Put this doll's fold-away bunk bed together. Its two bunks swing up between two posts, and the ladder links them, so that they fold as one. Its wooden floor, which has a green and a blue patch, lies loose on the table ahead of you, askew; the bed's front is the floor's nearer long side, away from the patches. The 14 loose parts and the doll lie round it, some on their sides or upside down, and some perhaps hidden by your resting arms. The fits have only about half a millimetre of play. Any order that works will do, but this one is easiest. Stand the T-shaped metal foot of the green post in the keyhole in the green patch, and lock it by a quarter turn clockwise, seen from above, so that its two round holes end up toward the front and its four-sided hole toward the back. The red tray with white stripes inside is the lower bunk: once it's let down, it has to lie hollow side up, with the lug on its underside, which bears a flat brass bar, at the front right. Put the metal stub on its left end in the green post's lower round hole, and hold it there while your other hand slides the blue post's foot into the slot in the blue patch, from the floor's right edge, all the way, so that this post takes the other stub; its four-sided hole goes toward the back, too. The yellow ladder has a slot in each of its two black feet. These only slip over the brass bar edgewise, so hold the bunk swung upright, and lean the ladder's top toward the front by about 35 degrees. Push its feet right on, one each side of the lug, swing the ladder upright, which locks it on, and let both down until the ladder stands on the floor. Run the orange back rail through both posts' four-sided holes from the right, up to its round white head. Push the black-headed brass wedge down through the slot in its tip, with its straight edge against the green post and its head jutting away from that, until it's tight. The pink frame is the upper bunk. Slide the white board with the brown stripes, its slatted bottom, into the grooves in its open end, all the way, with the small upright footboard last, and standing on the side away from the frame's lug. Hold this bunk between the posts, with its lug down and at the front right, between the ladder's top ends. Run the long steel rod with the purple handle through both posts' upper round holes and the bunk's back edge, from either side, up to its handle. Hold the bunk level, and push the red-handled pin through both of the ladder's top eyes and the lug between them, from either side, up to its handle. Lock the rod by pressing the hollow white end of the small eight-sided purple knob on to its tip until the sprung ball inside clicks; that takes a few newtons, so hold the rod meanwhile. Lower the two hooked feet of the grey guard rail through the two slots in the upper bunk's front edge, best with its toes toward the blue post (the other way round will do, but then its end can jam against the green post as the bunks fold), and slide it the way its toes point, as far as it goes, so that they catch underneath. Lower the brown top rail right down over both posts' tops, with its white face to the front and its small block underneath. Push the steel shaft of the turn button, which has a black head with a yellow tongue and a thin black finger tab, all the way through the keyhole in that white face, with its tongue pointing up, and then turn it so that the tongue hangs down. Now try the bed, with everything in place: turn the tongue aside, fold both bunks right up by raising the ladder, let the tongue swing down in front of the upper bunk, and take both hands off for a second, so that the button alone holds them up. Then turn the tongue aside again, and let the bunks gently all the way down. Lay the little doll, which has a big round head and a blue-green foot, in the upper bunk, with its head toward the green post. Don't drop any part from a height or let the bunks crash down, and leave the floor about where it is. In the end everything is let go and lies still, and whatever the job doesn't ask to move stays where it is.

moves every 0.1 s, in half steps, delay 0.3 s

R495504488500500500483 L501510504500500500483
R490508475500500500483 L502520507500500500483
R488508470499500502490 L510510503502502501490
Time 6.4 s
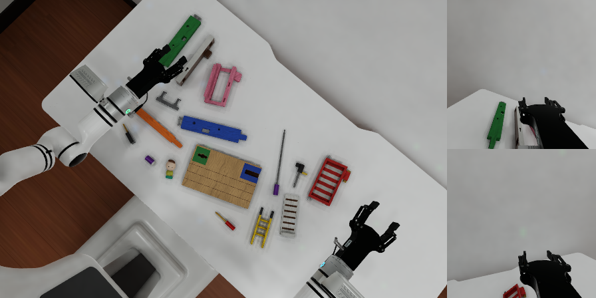C583 R590667237569504573571516432062e512617167 L470673332569508572568461438062e398620251

R488504474 L511500499
R495496480
R498494485
R496496484
